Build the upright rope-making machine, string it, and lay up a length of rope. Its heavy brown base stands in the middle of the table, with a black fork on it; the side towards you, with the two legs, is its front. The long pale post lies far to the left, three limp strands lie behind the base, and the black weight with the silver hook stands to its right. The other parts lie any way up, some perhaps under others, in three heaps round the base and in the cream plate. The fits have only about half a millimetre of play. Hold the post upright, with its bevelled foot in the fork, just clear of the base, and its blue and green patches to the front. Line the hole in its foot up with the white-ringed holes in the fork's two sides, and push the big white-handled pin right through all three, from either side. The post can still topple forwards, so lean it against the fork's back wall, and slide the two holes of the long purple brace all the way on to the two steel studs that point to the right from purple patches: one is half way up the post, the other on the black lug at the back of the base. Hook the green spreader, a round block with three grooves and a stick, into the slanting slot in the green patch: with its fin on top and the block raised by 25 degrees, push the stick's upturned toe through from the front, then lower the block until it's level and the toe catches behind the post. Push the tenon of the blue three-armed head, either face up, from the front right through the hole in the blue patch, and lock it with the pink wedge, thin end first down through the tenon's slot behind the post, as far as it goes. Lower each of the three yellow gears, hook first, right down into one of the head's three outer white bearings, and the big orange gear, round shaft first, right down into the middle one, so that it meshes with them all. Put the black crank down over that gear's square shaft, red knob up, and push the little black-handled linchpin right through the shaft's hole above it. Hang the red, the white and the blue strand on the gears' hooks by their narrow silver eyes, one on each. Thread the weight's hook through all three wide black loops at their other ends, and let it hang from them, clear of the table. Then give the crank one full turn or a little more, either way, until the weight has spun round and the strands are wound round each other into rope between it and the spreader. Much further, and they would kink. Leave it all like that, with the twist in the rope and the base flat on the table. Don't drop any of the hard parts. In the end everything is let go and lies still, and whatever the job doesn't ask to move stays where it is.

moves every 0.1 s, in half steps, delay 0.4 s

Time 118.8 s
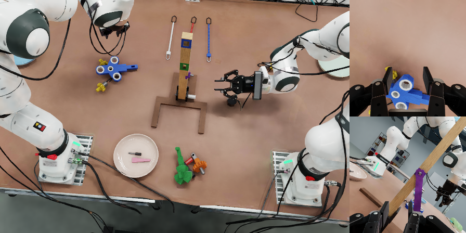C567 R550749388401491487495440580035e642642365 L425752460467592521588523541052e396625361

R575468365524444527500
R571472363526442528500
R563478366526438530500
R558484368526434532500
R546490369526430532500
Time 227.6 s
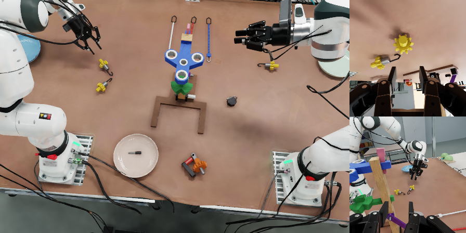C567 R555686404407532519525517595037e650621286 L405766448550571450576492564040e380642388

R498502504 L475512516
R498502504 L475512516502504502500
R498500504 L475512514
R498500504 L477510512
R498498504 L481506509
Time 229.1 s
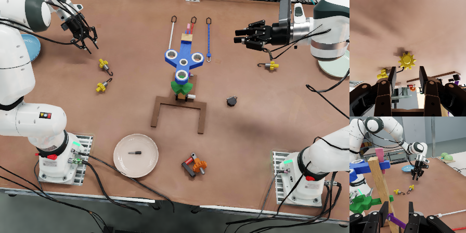C567 R555686405407532519525517595037e650620287 L399772453547573451578490561040e378648393

L504498498
hold
hold
hold
hold
hold
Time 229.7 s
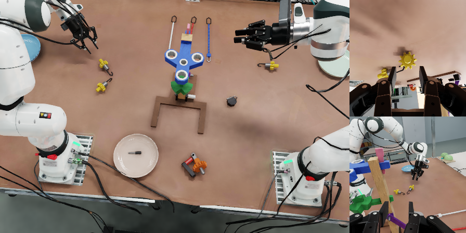C567 R555686405407532519525517595037e650620287 L399772453547573450579491561040e378648393

L509512489
L521526477496498502500
L521526477
L522534473
L523534476
L523534478500494504500
L519526483502494504500
L519524485502494502500
L517520489502494502500
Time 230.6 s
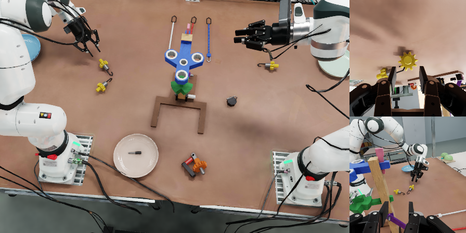C567 R555686405407532519525517595037e650620287 L402775449547571448579492561040e379649393

L519520489502494502500
L518516493502494502500
L518518493504494502500
L520518493504494502500
L520520493504494500500
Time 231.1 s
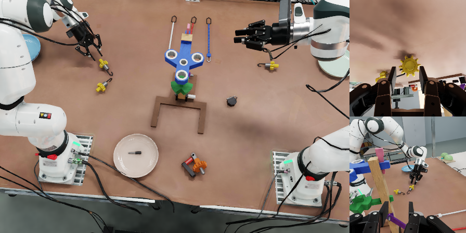C567 R555686405407532519525517595037e650620287 L404779446547571447579493560040e380649394

L518516493502494500500
L516512497502492500500
L514510499504492500500
L512508501504492500500
L512506501504492500500
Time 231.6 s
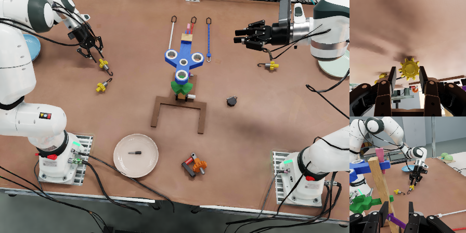C567 R555686405407532519525517595037e650620287 L405781445546571447580493560040e380649394

L514506501504492500500
L510504499502494500500
L506500498
L502496498
L498494500
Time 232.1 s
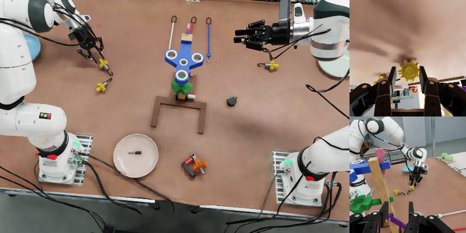C567 R555686405407532519525517595037e650620287 L406782445546572448579493561040e380649394

L498494500
L498492498
L500492498
L500494498
L500496498
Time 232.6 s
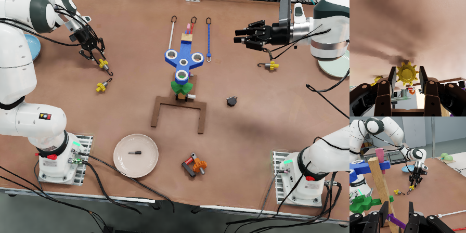C567 R555686405407532519525517595037e650620287 L407783445547572449578493562040e381649394

hold
hold
L500502498500500500460
L500502500500500500460
L500500500500500500462
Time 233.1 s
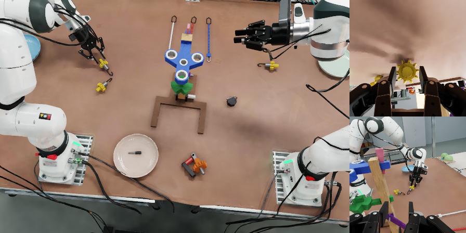C567 R555686405407532519525517595037e650620287 L407782445548572450578492563040e381649393

L500500502502500500480
L500500502502500500483
L500500502502500500483
L500500502500500500483
hold
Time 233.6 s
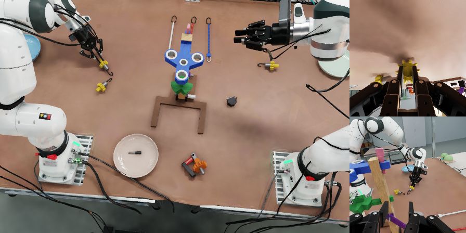C567 R555686405407532519525517595037e650620287 L407782444548572449578493563018e381648393

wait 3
L500488500
L500474500
L500454500
L500436498
L500428494
L497426490
L497446486
L495466484494500502490
L495484484494500504490
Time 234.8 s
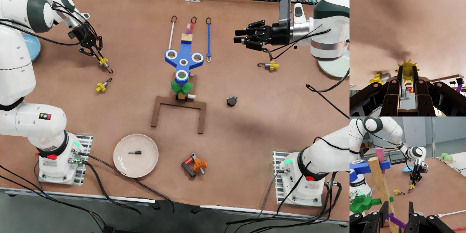C567 R555686405407532519525517595037e650620287 L407778446548573451578491562018e381646391

L495494484492500505490
L495496486492500505490
L493496490494500504490
L493494492494500504490
L494496494
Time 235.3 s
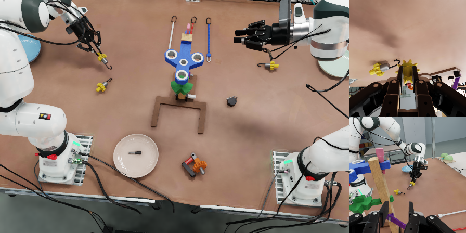C567 R555686405407532519525517595037e650620287 L408770446549573452578489562018e381642388

L494496496
L496496500
L496498502
L498498504
hold
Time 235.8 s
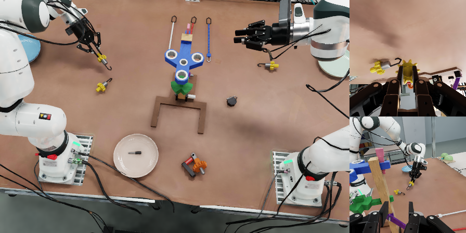C567 R555686405407532519525517595037e650620287 L407770444548572450577492563018e381642388

hold
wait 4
R485492479509500489500 L514484495504500502490
R469484458519502479500 L530464492506502506490
R451474429531506460500 L553430483515502511490
R440464406543508445500 L570402471521502515490
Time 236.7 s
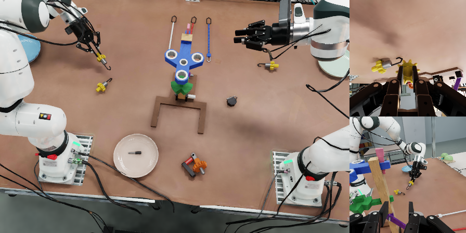C567 R555686405407532519525517595037e650621287 L407769445548572450578492562018e381641387

R443458391550510437500 L578380461527500520490
R451452393554512434500 L579370451531500522490
R460454402556514436500 L571368445536500526490
R464458414556516436500 L565372444540500525490
R469462428556516436500 L559376444542500527490
